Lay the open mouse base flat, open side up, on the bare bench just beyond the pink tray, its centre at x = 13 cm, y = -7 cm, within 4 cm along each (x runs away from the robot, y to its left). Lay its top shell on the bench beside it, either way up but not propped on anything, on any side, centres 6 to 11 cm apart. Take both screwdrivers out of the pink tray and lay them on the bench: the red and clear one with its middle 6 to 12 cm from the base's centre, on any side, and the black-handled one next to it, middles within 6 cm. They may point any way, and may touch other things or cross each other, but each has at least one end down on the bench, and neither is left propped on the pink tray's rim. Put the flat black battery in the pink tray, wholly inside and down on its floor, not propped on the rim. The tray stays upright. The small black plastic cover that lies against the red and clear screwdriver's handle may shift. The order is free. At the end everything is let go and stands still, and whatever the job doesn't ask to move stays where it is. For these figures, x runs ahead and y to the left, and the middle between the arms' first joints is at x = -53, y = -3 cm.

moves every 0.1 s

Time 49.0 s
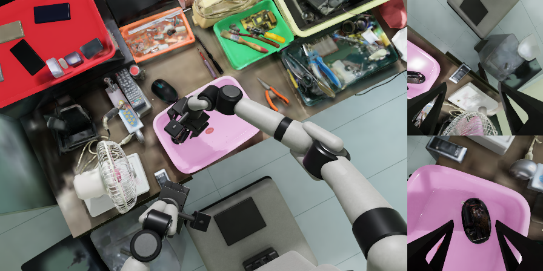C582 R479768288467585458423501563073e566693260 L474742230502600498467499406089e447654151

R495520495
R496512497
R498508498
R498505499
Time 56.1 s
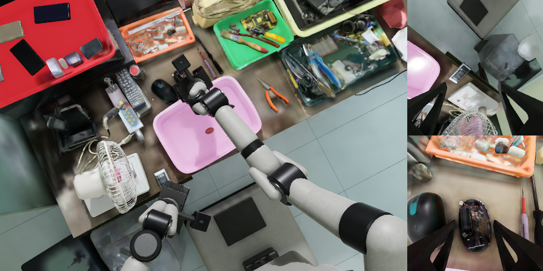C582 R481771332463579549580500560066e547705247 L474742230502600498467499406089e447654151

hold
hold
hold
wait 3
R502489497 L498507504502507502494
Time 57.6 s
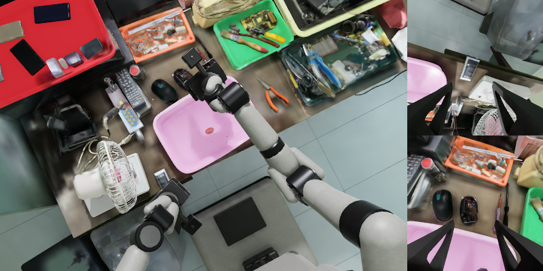C582 R491751329458579545573500569071e562715246 L469753238489598514429502429068e446660157

R535496494498493497500 L496520511505518505491
R534496495498494497500 L497518511505517505494
R521498496498496499500 L500512507503511502500
R518499496498496499505 L500509506503509502494
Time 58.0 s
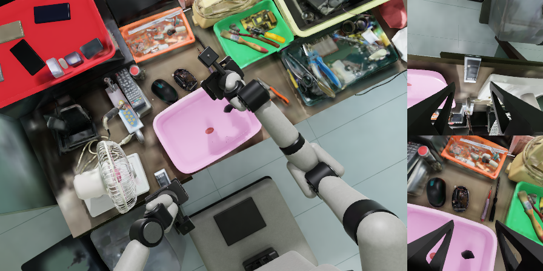C582 R502749328456580541568499574073e574716248 L468759241487597521417501445059e446665159

R517498494498495499505 L499509507503510503494
R520496497499496498500 L499510506503509502500
R516498497499497499500 L500508505502507501500
R511498496499497499500 L500505503501504501500
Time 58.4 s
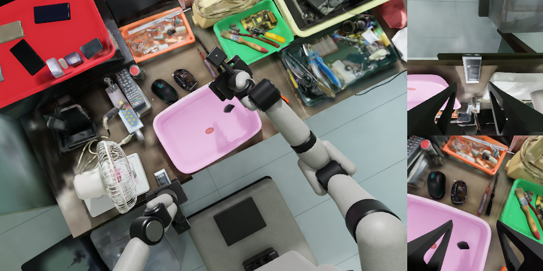C582 R507747328455581538564499577076e580716249 L467762242486596526411500454054e446667160

R509498496 L500502502
R509500497 L501501502
R506499496498498500500
R506500496
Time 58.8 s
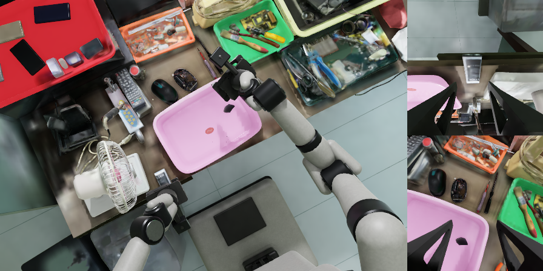C582 R510746327455581537562500578076e583715250 L467762243486596526411500454054e446667160

R507500498
R506499498499499500500
R506499496e511495504
R505499497e510495504
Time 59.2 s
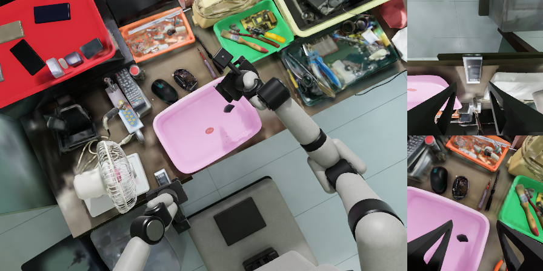C582 R511747326453582534562502579076e585715250 L468763243486596526411500455054e446667160

R505499501
R501499501
hold
hold
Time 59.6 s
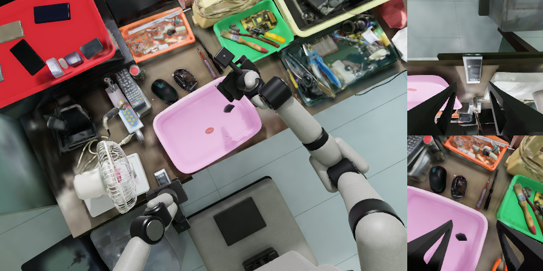C582 R512746326454582535562501579076e586714251 L468763243486596526411500455054e446667160

hold
hold
hold
hold
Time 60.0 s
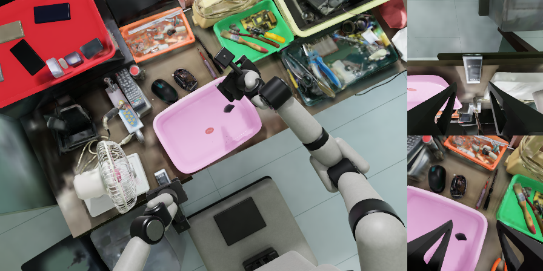C582 R512746326454582535562501579076e587714251 L468763243486596526411500455054e446667160

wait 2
L499501501
L499503502
L499504502
L500504502
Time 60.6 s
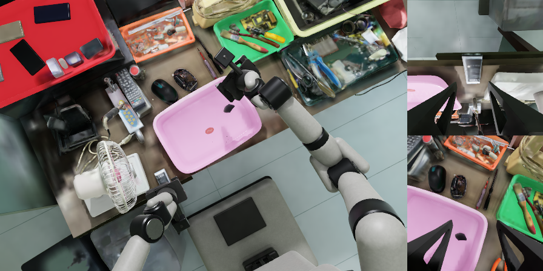C582 R512746326454582535562501579076e587714251 L467764243486596526411500455054e446668161

L499504502
L499504502
L499505502
L500504502
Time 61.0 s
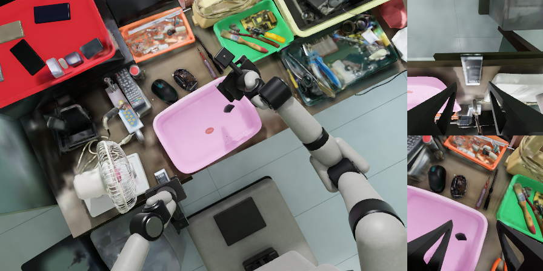C582 R512746326454582535562501579076e587714251 L466765244486596526411500455054e446670162

L500504502
L500504502
L499505502
L499504502
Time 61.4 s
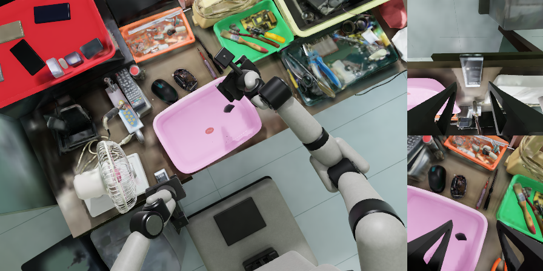C582 R512746326454582535562501579076e587714251 L466767245486596526411500455054e446671163

L499504502
L499504502
L500505502
L500505502
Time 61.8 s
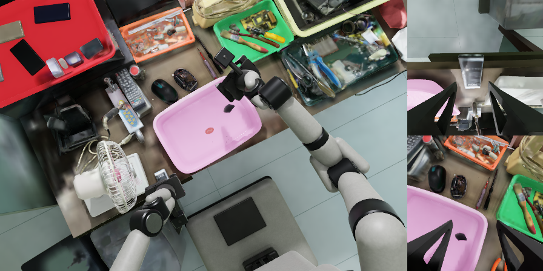C582 R512746326454582535562501579076e587714251 L465769246486596526411500455054e446672164

L500504501
L500504501
L500505501
L500505501
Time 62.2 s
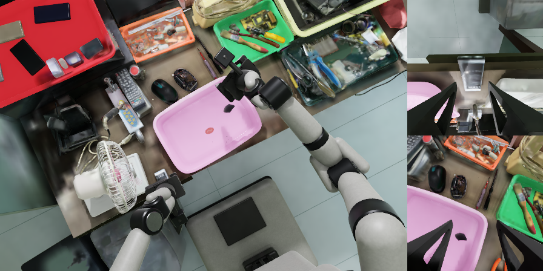C582 R512746326454582535562501579076e587714251 L465770246486596526411500455054e446674164

L500505501
L500505501
L500505500
L500504500
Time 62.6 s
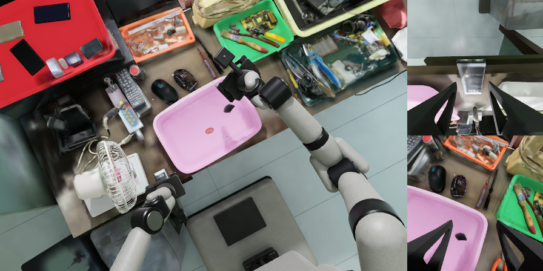C582 R512746326454582535562501579076e587714251 L465772247486596526411500455054e447675165

L500504500
L500504501
L500504500
L500503500
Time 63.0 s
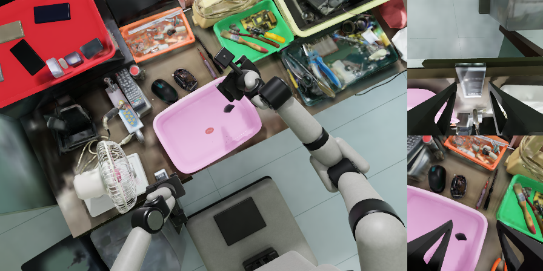C582 R512746326454582535562501579076e587714251 L465774246487596526411500455054e447676165

L500503500
L500504501
L500500500
hold
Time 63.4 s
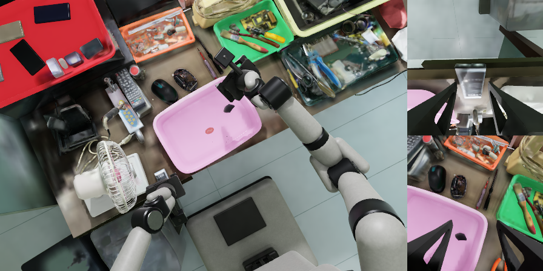C582 R512746326454582535562501579076e587714251 L465774246487596526411500455054e447676165

L500499499
hold
L499500499500500500466
L499500500500500500465
L500499500500500500479
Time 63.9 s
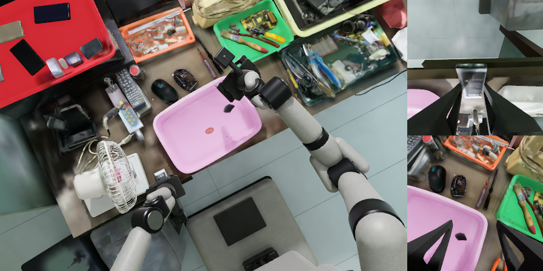C582 R512746326454582535562501579076e587714251 L465774246487596526410500455035e447676165

L500500499500500500486
L500500499500500500486
L500500500500500500486
L500491500
L500483500
L502473500
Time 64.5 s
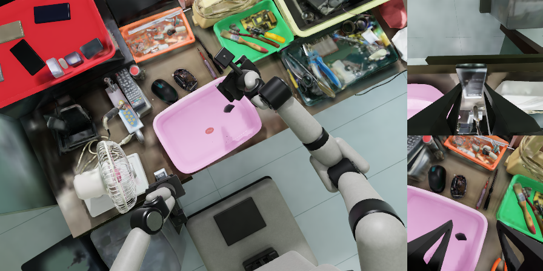C582 R512746326454582535562501579076e587714251 L466770247487595527411501455035e446674164

L503467499
L505472499
L505480498
L504491496
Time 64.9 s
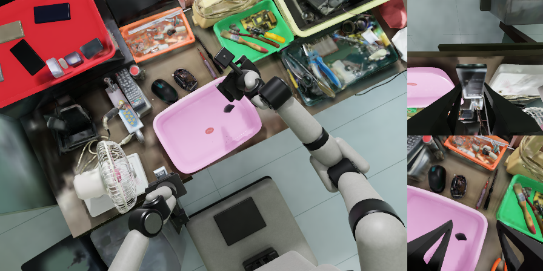C582 R512746326454582535562501579076e587714251 L467760248487595528411501455035e446668163

L503497495
L500500496
L501500496
L501500497
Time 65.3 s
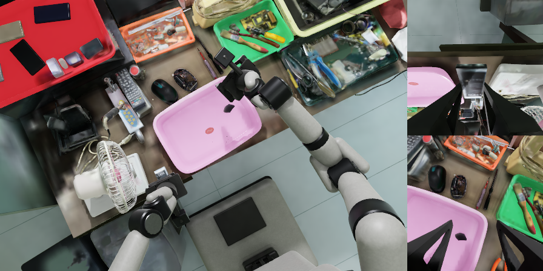C582 R512746326454582535562501579076e587714251 L467760247487595527411500455035e446668163

L501501497
L501500498
hold
hold
